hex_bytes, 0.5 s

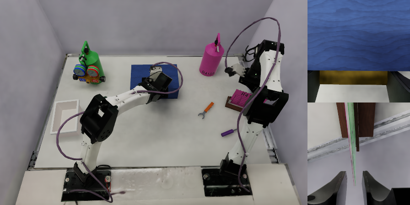R 486 770 545, 4 100 -3, 41 1 91, 18. L 10 854 589, -2 68 74, 100 1 2, 70. Camera 939, 0 85 52, 100 0 0

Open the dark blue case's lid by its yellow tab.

800800800800800800CD594F80578C7F28DB8164AF
